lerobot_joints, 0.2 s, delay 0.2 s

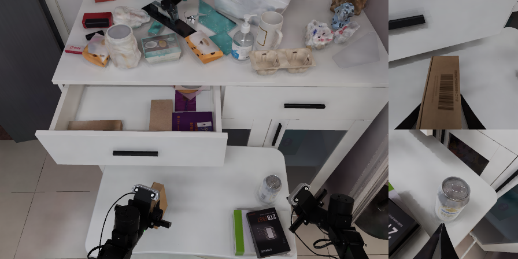R joints 4 84 61 -12 -35 -35, 404 -189 128, 61 59 -53, 76 -63 17, 0. L joints -11 48 50 -22 -1 4, 317 244 189, 85 -17 -50, -20 -98 -1, 35. Camera -33 71 1076, 58 8 -81, 13 -99 0
{"right_j1.pos": 4.3, "right_j2.pos": 83.6, "right_j3.pos": 61.2, "right_j4.pos": -12.1, "right_j5.pos": -35.1, "right_j6.pos": -35.0, "right_grip.pos": 0, "left_j1.pos": -10.9, "left_j2.pos": 48.4, "left_j3.pos": 50.2, "left_j4.pos": -22.1, "left_j5.pos": -1.1, "left_j6.pos": 3.6, "left_grip.pos": 40}

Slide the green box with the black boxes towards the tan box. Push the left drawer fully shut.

{"right_j1.pos": -12.8, "right_j2.pos": 93.0, "right_j3.pos": 61.5, "right_j4.pos": -38.1, "right_j5.pos": -54.9, "right_j6.pos": -72.3, "right_grip.pos": 0, "left_j1.pos": -10.3, "left_j2.pos": 50.3, "left_j3.pos": 38.0, "left_j4.pos": -5.2, "left_j5.pos": 0.3, "left_j6.pos": 3.9, "left_grip.pos": 0}
